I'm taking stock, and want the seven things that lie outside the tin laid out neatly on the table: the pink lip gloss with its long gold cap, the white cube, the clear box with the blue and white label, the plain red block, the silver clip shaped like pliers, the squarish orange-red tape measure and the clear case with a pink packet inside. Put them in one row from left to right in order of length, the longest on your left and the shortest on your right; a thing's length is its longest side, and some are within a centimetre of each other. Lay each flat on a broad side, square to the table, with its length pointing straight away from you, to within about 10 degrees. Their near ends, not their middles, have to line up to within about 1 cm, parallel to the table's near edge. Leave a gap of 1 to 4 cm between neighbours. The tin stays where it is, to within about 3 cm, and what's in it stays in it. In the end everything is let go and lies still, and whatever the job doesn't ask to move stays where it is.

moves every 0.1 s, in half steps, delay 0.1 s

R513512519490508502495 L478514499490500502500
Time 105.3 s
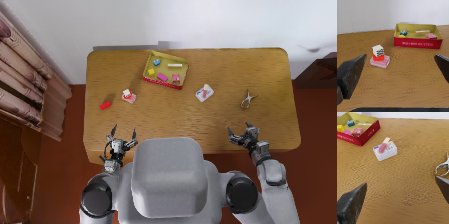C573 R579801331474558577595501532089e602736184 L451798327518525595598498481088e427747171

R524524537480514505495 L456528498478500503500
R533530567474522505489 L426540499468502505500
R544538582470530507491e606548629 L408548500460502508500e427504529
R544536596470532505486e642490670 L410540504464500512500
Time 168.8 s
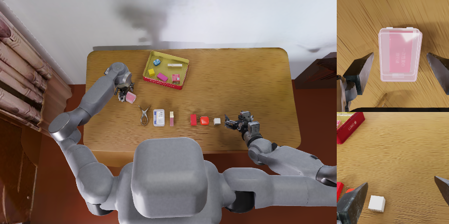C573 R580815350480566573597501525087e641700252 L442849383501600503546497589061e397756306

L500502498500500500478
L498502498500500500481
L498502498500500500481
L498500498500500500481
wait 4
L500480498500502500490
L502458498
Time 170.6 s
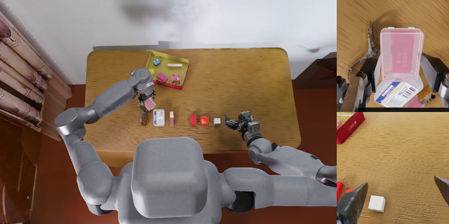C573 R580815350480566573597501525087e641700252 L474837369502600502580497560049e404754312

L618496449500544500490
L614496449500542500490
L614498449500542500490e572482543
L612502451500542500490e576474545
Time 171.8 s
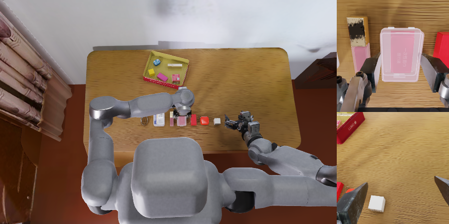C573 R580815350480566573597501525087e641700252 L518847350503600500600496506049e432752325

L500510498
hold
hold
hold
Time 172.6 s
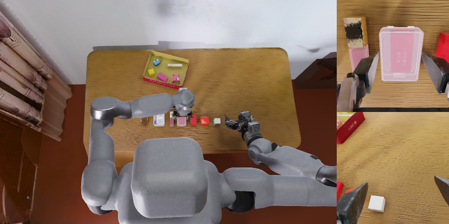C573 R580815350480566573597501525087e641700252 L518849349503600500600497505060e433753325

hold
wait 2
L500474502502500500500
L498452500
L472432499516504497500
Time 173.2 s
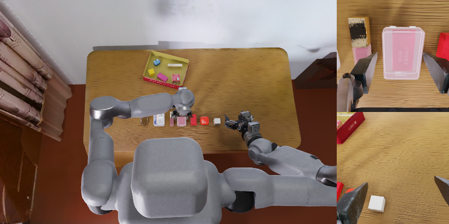C573 R580815350480566573597501525087e641700252 L518846349503600500600497505062e430751325

L442428499526506495500
L413440488530510495509e385442483
L403452482534512495509e379440471
L393462479534512499512
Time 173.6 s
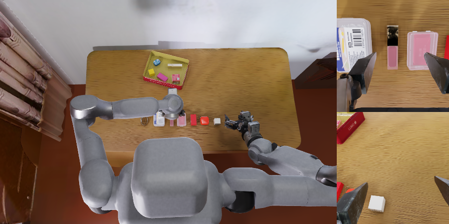C573 R580815350480566573597501525087e641700252 L504833351506598520600494501067e413743322

L395466475532512497508
L395468477534512497511
L393468475532510499508
L397470470530508497510
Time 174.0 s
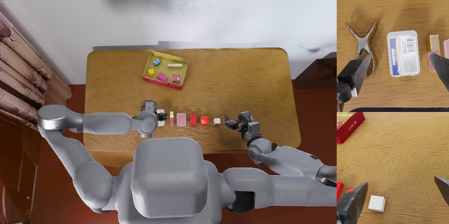C573 R580815350480566573597501525087e641700252 L481826350510589545599493492080e388734308

L393470477532508497507
L395474475530508499505
L399476474528506501500e427468345
L415484478522504499500e450474364
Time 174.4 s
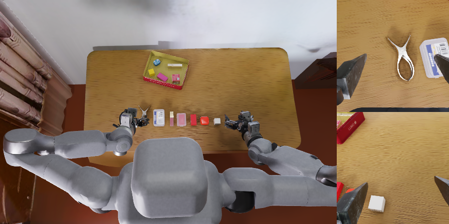C573 R580815350480566573597501525087e641700252 L459818348514574565599495484088e369726282

L431490479518502499500
L449490488514500499500
L459496486508500500500
L480496495
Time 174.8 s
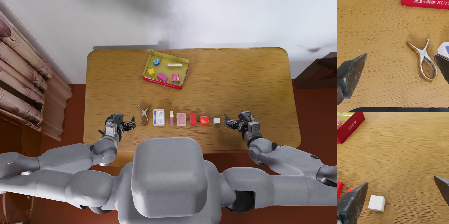C573 R580815350480566573597501525087e641700252 L446814345516565574598497482088e362721261

L492504494
hold
hold
hold
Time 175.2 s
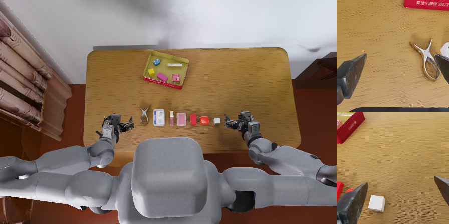C573 R580815350480566573597501525087e641700252 L444814345516564575598497482088e361719258

hold
hold
hold
hold
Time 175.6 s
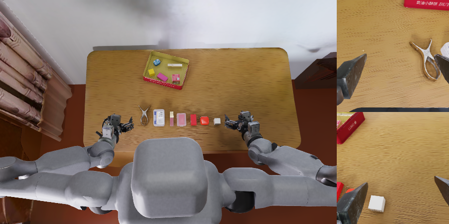C573 R580815350480566573597501525087e641700252 L444814345516564575598497482088e361720258

hold
hold
hold
hold
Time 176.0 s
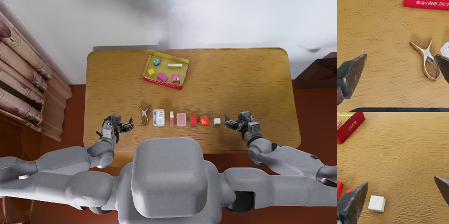C573 R580815350480566573597501525087e641700252 L444814345516564575598497482088e361720258

hold
hold
hold
hold
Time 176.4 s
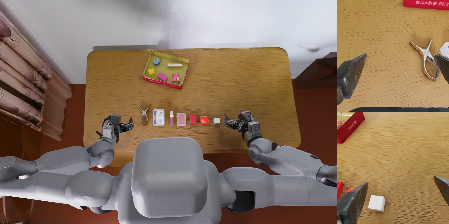C573 R580815350480566573597501525087e641700252 L444814345516564575598497482088e361720258

done
